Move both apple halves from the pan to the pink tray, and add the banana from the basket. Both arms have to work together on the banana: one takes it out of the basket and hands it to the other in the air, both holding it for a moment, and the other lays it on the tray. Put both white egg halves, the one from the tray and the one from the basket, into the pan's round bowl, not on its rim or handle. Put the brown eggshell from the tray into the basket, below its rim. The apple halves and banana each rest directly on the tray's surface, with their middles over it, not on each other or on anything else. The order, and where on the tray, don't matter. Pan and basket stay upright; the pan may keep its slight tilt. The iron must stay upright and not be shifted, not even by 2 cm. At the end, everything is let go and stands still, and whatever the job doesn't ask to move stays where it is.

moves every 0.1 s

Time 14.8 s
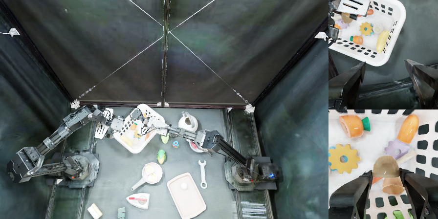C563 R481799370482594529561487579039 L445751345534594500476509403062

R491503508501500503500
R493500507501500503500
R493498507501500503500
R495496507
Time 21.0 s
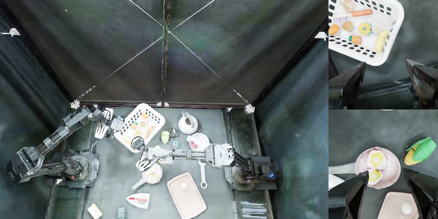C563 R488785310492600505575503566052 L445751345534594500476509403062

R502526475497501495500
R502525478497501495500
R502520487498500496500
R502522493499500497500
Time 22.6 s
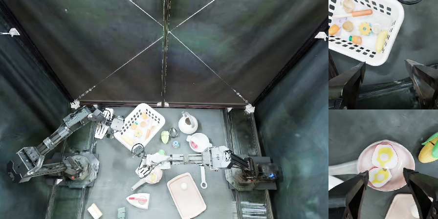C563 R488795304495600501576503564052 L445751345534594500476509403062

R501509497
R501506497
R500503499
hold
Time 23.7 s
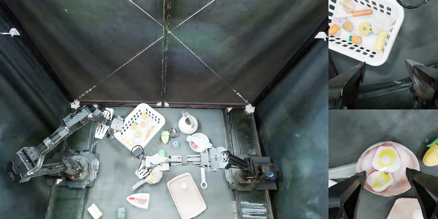C563 R488799303496600502575502566061 L445751345534594500476509403062

R501518501
R502517501
R503514501
R503513501
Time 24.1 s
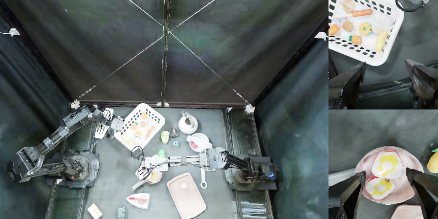C563 R487803303496600502575502566061 L445751345534594500476509403062

R503512500
R503512501
R503512501
R503509501
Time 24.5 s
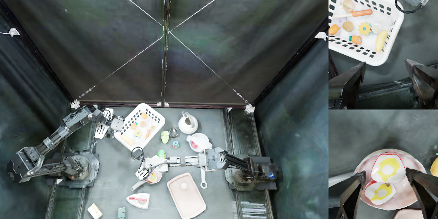C563 R487806303496600502575502566061 L445751345534594500476509403062

R503507501
R503505502
R503505501
R503503501
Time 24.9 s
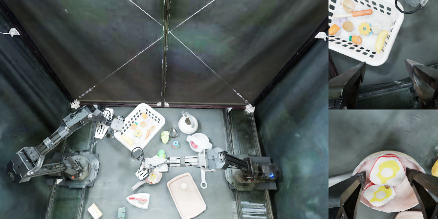C563 R487807303496600502575502566061 L445751345534594500476509403062

R503503501
R502502500
hold
R502501501
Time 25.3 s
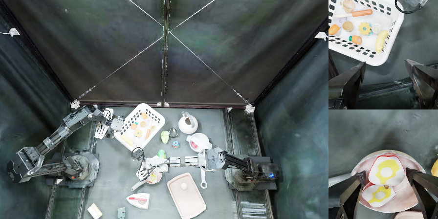C563 R488808303497600502575501566061 L445751345534594500476509403062

hold
hold
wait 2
R500499500500500500494
R500499501500500500494
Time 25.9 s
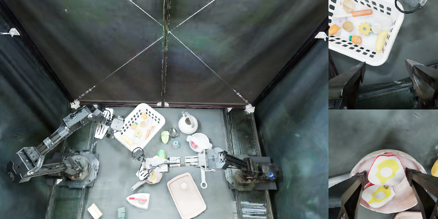C563 R488808303497600502575501567057 L445751345534594500476509403062

R500499500500500500488
R499499500500500500488
R500499500500500500488
R499499501500500500488
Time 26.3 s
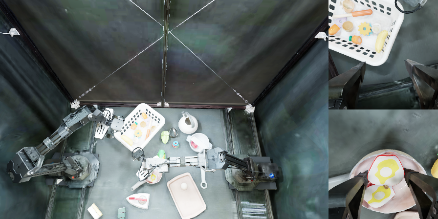C563 R488808303497600502575501567052 L445751345534594500476509403062

R499499500500500501494
R499499500500501501494
R499499500500500500494
R500499500500500500504
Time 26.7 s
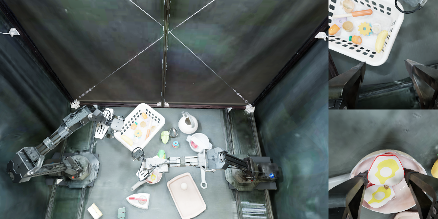C563 R488808303497600502575501567052 L445751345534594500476509403062

hold
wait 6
R501486499
R502472497
R515463487500498501500
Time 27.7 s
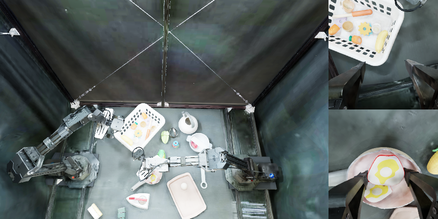C563 R490804303498600502575500567052 L445751345534594500476509403062

R527458479500497502500
R535474472500495501500
R536491471500495500500
R536502473500495499500
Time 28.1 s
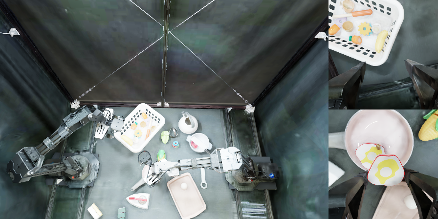C563 R499795296496600502571502570052 L445751345534594500476509403062

R525503483
R525503484500498499500
R530504482500497500500
R535504477500496500500
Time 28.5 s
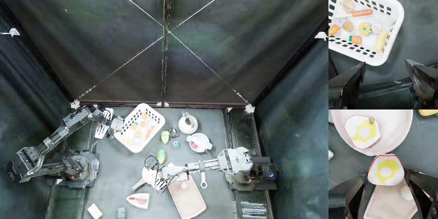C563 R510796289496600501568502573052 L445751345534594500476509403062

R525504481501497499500
R525505482501497499500
R530507481500497499500
R535506477500496499500
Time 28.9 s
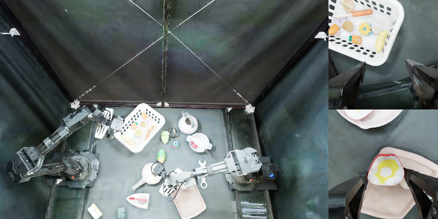C563 R519797282496600502566502576052 L445751345534594500476509403062

R526506482500496499500
R526507482501497499500
R531507481501497499500
R536508478500496499500
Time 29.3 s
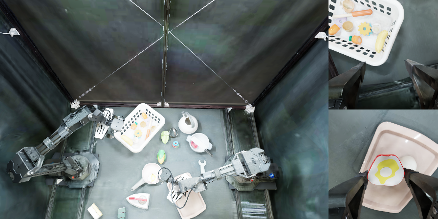C563 R528798275495600501562502578052 L445751345534594500476509403062

R527508483500496498500
R526508485501497498500
R532509483501497498500
R537509477501496499500
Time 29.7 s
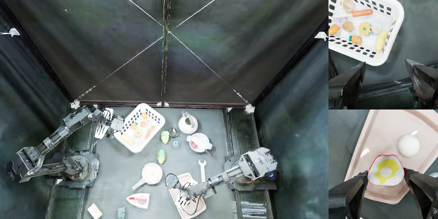C563 R537798269495600501559502580052 L445751345534594500476509403062

R527508484501496498500
R525508486501496498500
R526509487501498498500
R527509485501497498500
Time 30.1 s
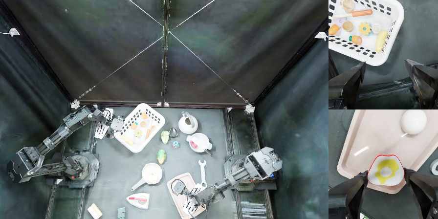C563 R545799263495600501556503583052 L445751345534594500476509403062

R524508486501497498500
R517508493
R511512498
R508515500
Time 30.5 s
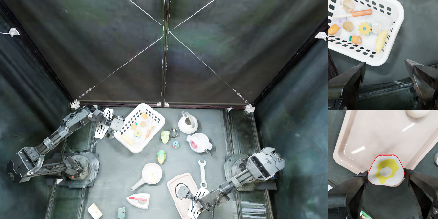C563 R549800260494600500555503584052 L445751345534594500476509403062

R508517500501499498500
R509518499502499498500
R508519501502499497500
R507520502503499497500
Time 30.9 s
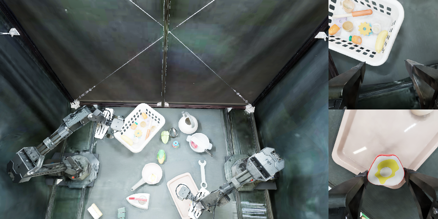C563 R550802259493600499554504584052 L445751345534594500476509403062

R507520503503500496500
R506519503502500496500
R507516503502500497500
R507513503502500497500
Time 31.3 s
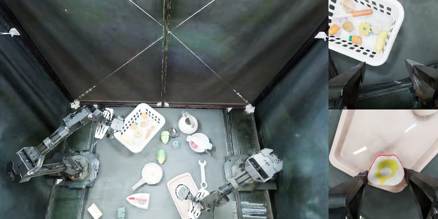C563 R550805259493600499554504584052 L445751345534594500476509403062

R507511502502499497500
R506510503502500497500
R506510503502500497500
R506511503503500496500
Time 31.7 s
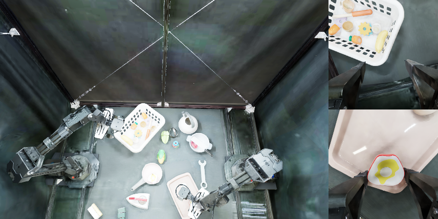C563 R550805259494600500554504584052 L445751345534594500476509403062

R505508502502500497500
R504505501
R502502501
hold
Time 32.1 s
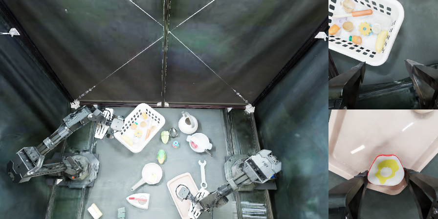C563 R551807260496600501554501584052 L445751345534594500476509403062

hold
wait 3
R500500500500500500514
R499500500500500500510
R499500500500500500507
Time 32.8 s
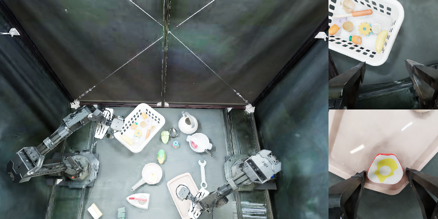C563 R551807260496600502554500584060 L445751345534594500476509403062

hold
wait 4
R496488501
R495477502500502500500
R481477509499506501500
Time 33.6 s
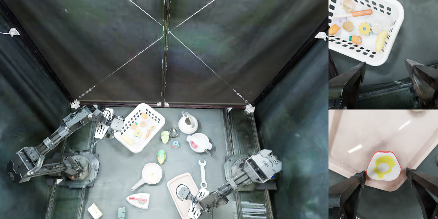C563 R551805260498600503555499583061 L445751345534594500476509403062

R469481516498510501500
R463487522498512501500
R463493523498512500500
R462495522499512500500
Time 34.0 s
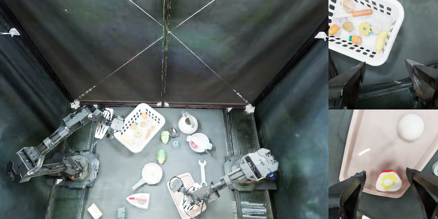C563 R540801267498600501566500575061 L445751345534594500476509403062

R463495522499512499500
R462495522499512499500
R462494523499512499500
R462494523499512500500
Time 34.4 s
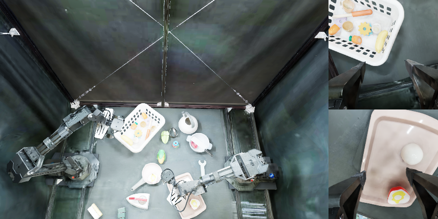C563 R529800273500600501575499567061 L445751345534594500476509403062

R462494523498513500500
R462494524498513500500
R462493523499513500500
R462493524499513500500
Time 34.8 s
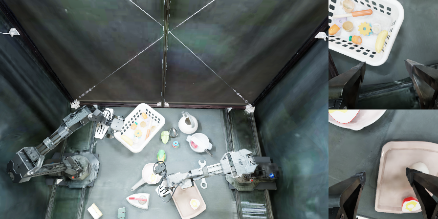C563 R517799280502600499583499555061 L445751345534594500476509403062

R462493524499513500500
R462492524499513500500
R465492522499512501500
R470492520499510501500
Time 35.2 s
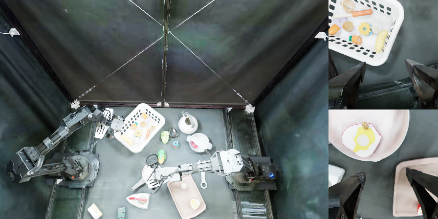C563 R504799288504600498591498541061 L445751345534594500476509403062

R475492517499508501500
R478492515499507501500
R482492513500506501500
R488492509500504502500
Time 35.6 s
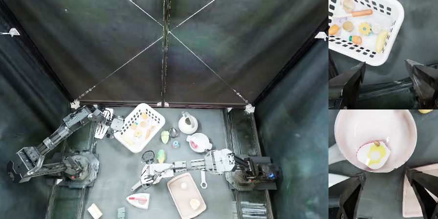C563 R498799291505600497593497536061 L445751345534594500476509403062

R489492508500504502500
R490492509500504502500
R489492510500504502500
R489492510500504502500
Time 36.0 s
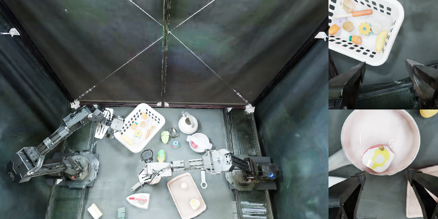C563 R495799293505600497594497533061 L445751345534594500476509403062

R489491509499504502500
R489491509499504502500
R492492507500503502500
R494492506
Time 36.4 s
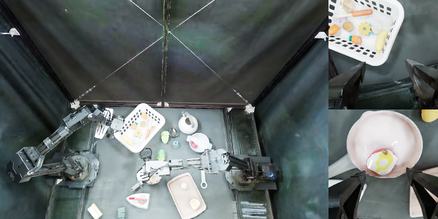C563 R493799294505600496595497530061 L445751345534594500476509403062

R496493505
R497492504
R496492504
R496492505
R497493505
R498495503
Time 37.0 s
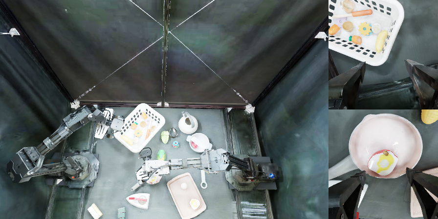C563 R492798295504600496596497529061 L445751345534594500476509403062

R499495502
R499495500
R499496500
R499496500
R499496500
R499496499
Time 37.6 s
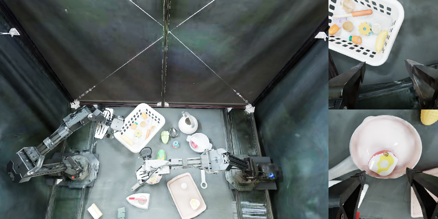C563 R492797295504600496596498529061 L445751345534594500476509403062

R499497500
hold
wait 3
R500501499499504499500
R499501500499508499500
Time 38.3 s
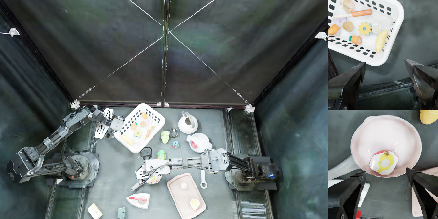C563 R492797295503600496597498526061 L445751345534594500476509403062

R499505499498513498500
R499509500498516497500
R500512500498517497500
R501516499498518496500
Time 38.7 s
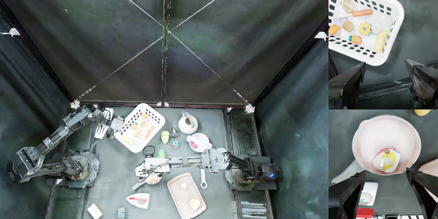C563 R491795295502600494600499506061 L445751345534594500476509403062

R501521499498517495500
R502525499498516495500
R503526498499509496500
R504526499499504496500
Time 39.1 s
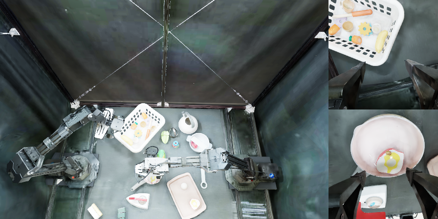C563 R490798295501600492599498490061 L445751345534594500476509403062

R506526499500501495500
R507526499500501495500
R507525498500500496500
R507525498500500496500
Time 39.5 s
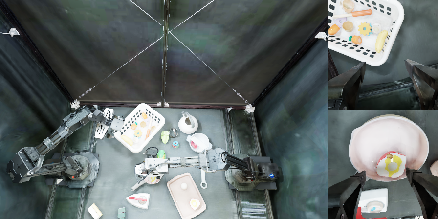C563 R490801295501600492599498488061 L445751345534594500476509403062

R507525498500500495500
R507523498500500495500
R507520498500500496500
R507516498500500496500
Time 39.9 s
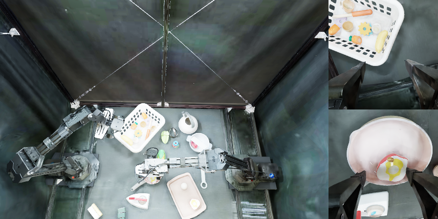C563 R490803295501600492599498488061 L445751345534594500476509403062

R508516499500500496500
R508516498500499496500
R507515498500500496500
R505512498500500497500
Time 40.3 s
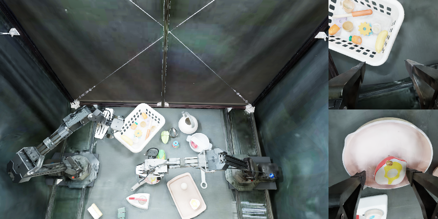C563 R491806295503600492599496488061 L445751345534594500476509403062

R504508498
R502504499
R501503500
hold
